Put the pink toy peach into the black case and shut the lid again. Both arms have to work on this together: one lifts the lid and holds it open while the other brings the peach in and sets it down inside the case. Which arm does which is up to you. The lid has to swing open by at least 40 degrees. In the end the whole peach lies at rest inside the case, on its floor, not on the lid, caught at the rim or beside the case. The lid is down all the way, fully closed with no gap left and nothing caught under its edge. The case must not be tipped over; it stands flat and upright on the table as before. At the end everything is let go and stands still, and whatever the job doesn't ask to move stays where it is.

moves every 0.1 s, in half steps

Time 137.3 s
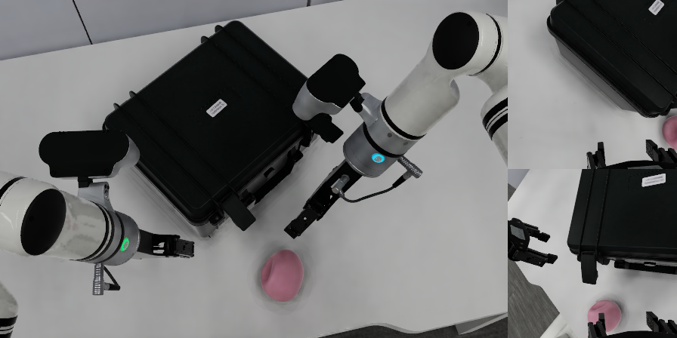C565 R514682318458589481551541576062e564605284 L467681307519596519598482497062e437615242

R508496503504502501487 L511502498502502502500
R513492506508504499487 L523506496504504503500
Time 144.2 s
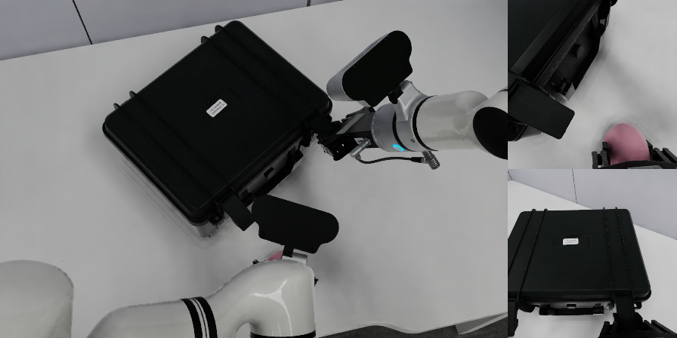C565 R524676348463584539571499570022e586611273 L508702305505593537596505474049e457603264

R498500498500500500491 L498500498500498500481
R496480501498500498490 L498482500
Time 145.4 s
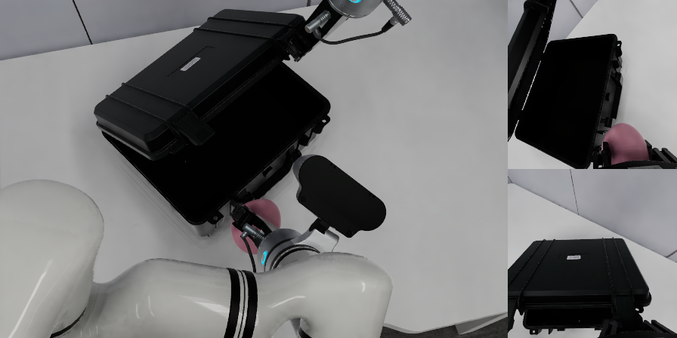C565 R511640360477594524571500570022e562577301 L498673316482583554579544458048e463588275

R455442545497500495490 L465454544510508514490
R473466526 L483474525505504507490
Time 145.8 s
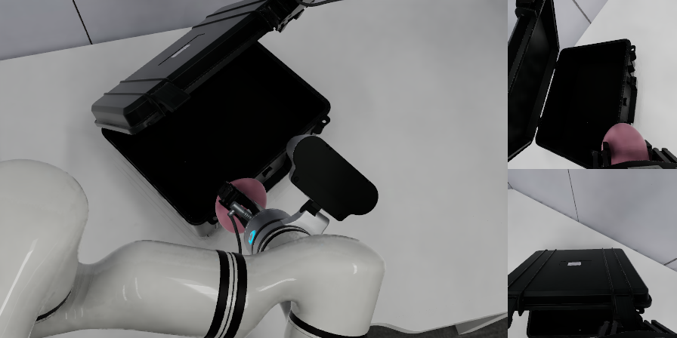C565 R507635365478595523571500570022e553566302 L494669320480580556576549457048e461585276

L502496502
L504498503
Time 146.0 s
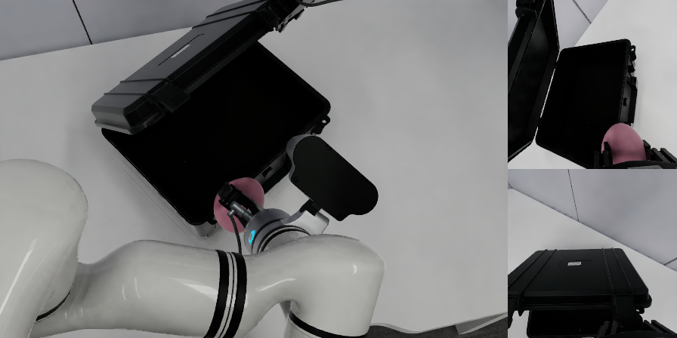C565 R507635365478595523571500570022e553566302 L494669320480580556576549457044e461585276

L504498503502502498486
L502498502502502500488
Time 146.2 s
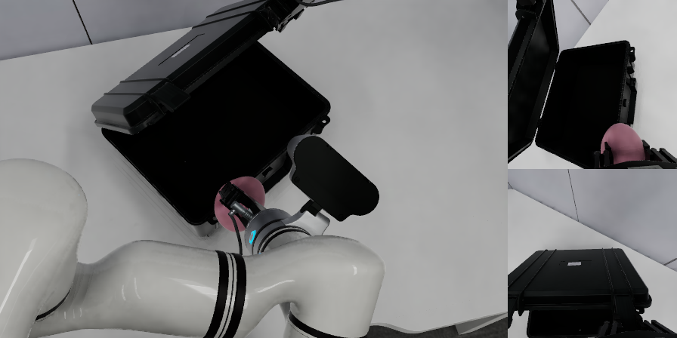C565 R507635365478595523571500570022e553566302 L494669320480580556576549457042e461585276

L500498502500500500488
L500500500500500500488
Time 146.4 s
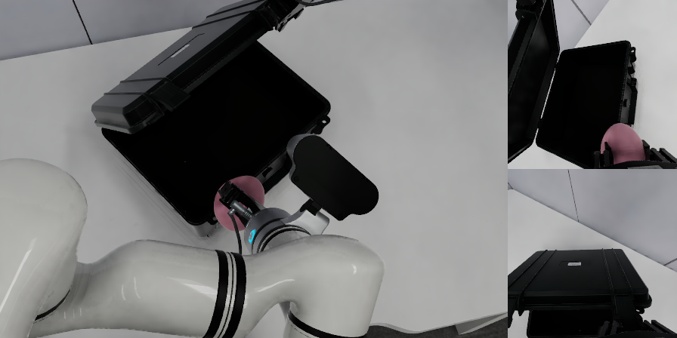C565 R507635365478595523571500570022e553566302 L494669320480580556576549457042e461585276

hold
hold
L490500508
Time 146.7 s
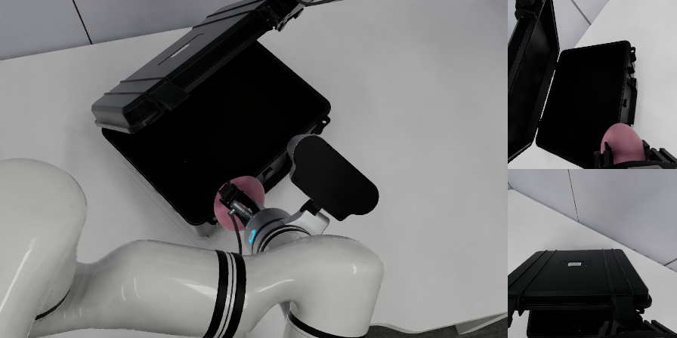C565 R507635365478595523571500570022e553566302 L494669320480580556576549457042e461585276

L483500517
L476502522502500502490
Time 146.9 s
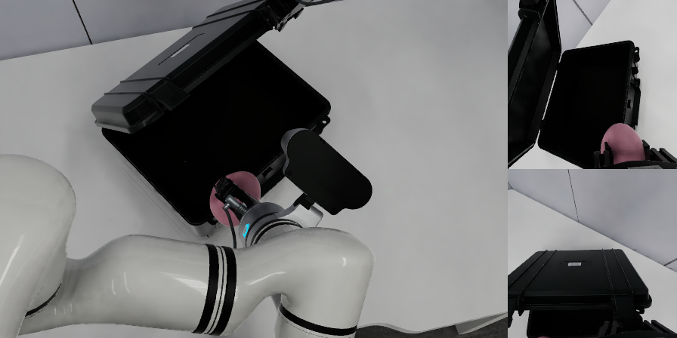C565 R507635365478595523571500570022e553566302 L493669322480580557576549457042e460584277

L478502522501500504490
L478502520
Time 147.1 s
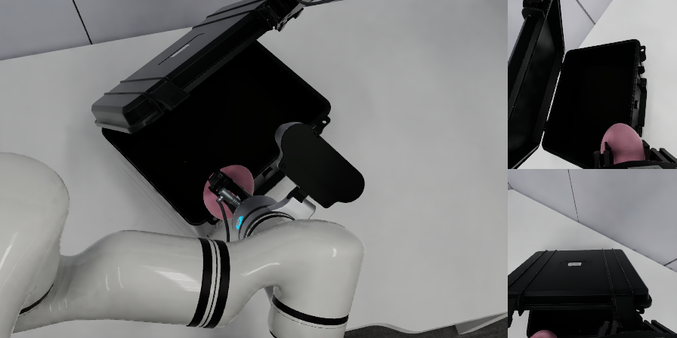C565 R507635365478595523571500570022e553566302 L491669324479579557575551457042e459584277

L478502520500502502490
L484502511
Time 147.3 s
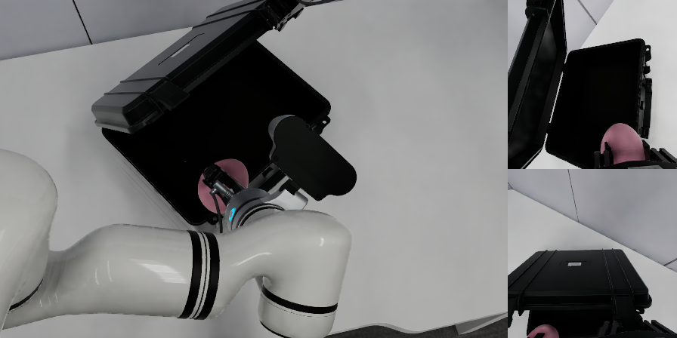C565 R507635365478595523571499570022e553566302 L489669327479579558574551456042e457583277

L484502511
L481504515500500502490
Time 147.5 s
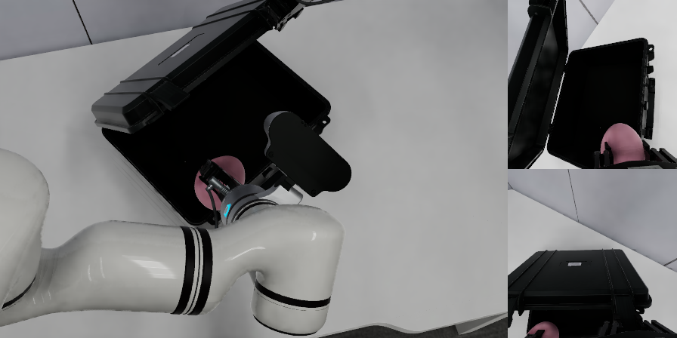C565 R507635365478595523571499570022e553566302 L488669327480579558574551456042e456583278

L476504520
L476504520499500504490
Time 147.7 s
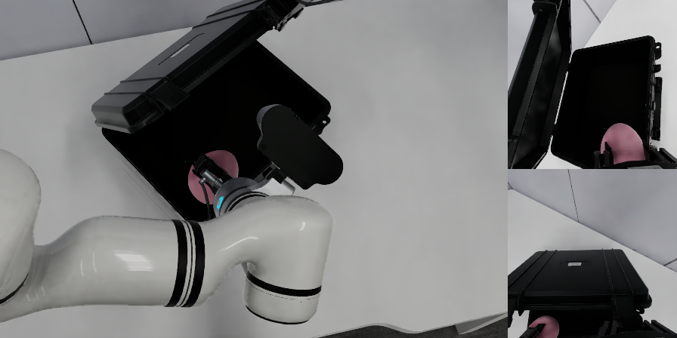C565 R507635365478595523571499570022e553566302 L485669330478579558573552456042e455583278

L476502518e483510495
L476502518e481512494
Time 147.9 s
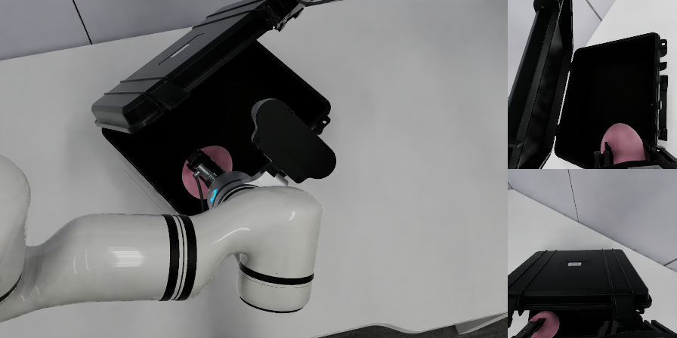C565 R507635365478595523571499570022e553566302 L483670332478579558572553455042e453583277

L484502511
L485506514502500502490
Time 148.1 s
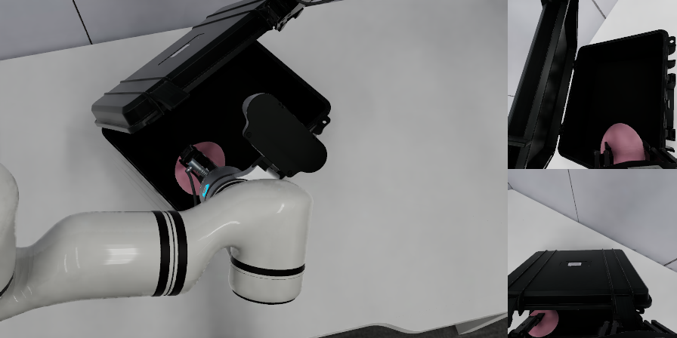C565 R507635365478595523571499570022e553566302 L481670333477578558572553456042e452584277

L487510518
L480512519
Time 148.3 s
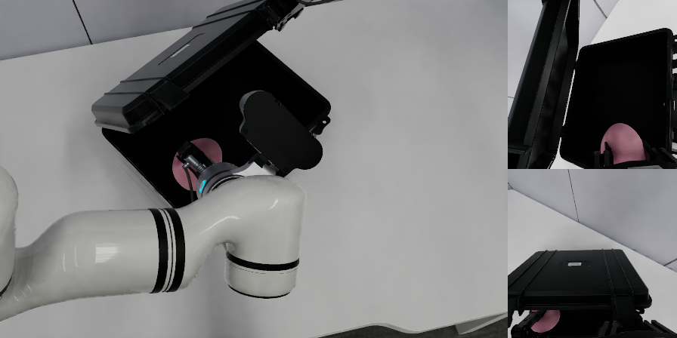C565 R507635365478595523571499570022e553566302 L480670335477578558572554456042e452584277

L480510519500502502490
L476510520
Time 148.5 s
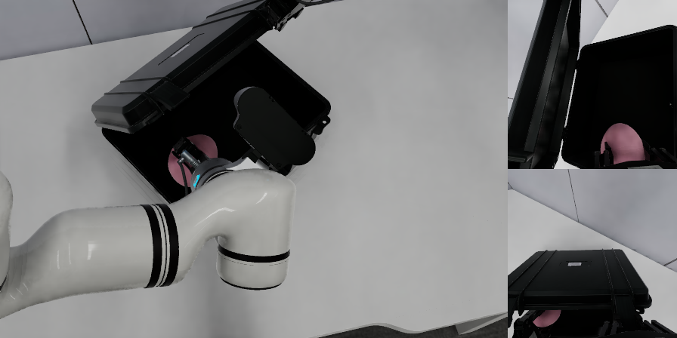C565 R507635365478595523571499570022e553566302 L478672337477578558571554455042e451584277

L478510518e489514492
L483518515500500502490e496522489
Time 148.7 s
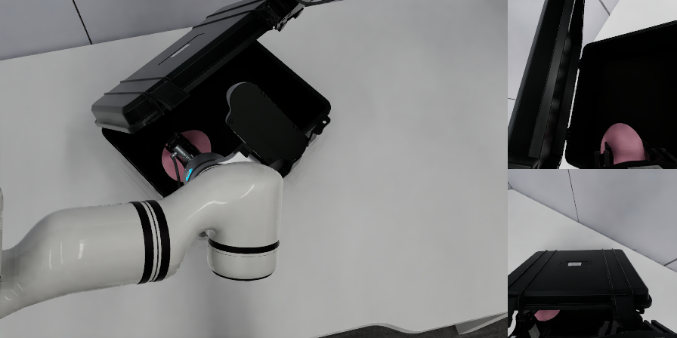C565 R507635365478595523571499570022e553566302 L475673339476578558570555455042e450586276

L490526510
L497530506
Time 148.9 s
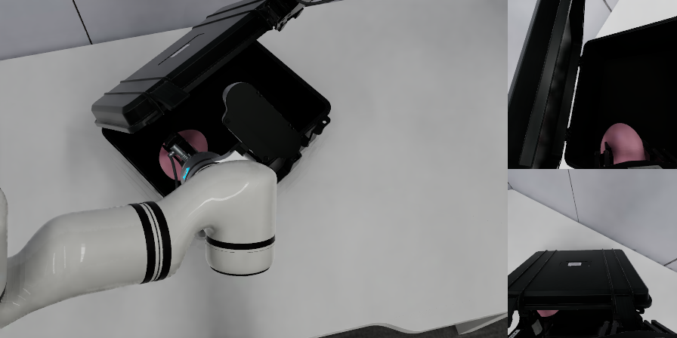C565 R507635365478595523571499570022e553566302 L475675340476578558570555455042e450587275

L495528507
L492528509
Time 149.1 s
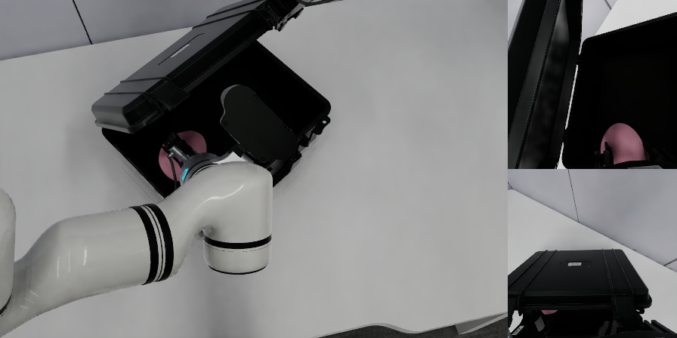C565 R507635365478595523571499570022e553566302 L474678341476578558570555455042e451589275

L495528507
L495528503
